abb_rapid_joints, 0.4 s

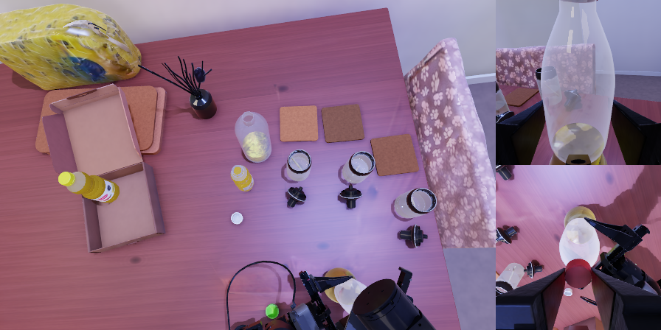R joints 39 84 98 -94 -1 -28, 197 -142 242, 12 11 -99, -92 39 -7, 28. L joints -67 111 40 70 -3 5, 209 -140 137, 46 -89 -2, -88 -45 -11, 65. Camera 298 -5 851, 25 12 -96, 1 -99 -12
T_ROB_R: MoveAbsJ [38.6,84.5,98.0,-94.1,-0.7,-27.9], vmax, fine, tool0;
T_ROB_R: g_MoveTo 28.4;
T_ROB_L: MoveAbsJ [-67.1,111.3,40.0,70.3,-3.1,5.2], vmax, fine, tool0;
T_ROB_L: g_MoveTo 64.7;

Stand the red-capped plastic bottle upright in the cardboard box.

T_ROB_R: MoveAbsJ [38.5,84.9,97.1,-93.9,-1.1,0.8], vmax, fine, tool0;
T_ROB_R: g_MoveTo 0.0;
T_ROB_L: MoveAbsJ [-67.1,111.3,40.0,70.6,-2.9,5.4], vmax, fine, tool0;
T_ROB_L: g_MoveTo 23.8;
